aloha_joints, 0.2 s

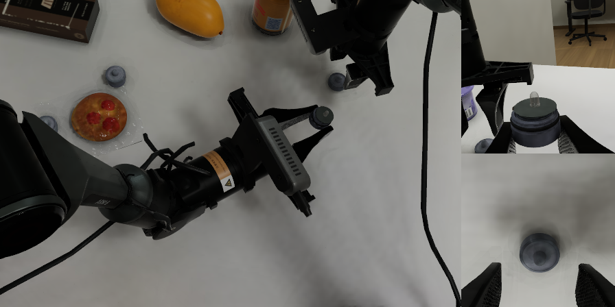R joints 5 128 -90 1 55 -100, 425 -252 44, -1 1 -100, 96 29 0, 45. L joints -59 136 -63 1 -65 5, 294 -178 121, 52 -85 -6, -85 -52 -6, 26. Camera 3 -6 708, 39 -10 -92, -1 -99 10
[-1.034, 2.374, -1.104, 0.020, -1.136, 0.085, 0.26, 0.096, 2.229, -1.577, 0.009, 0.960, -1.742, 0.45]

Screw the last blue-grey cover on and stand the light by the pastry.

[-1.034, 2.374, -1.104, 0.020, -1.136, 0.085, 0.04, 0.093, 2.268, -1.570, 0.008, 0.914, -1.747, 0.46]
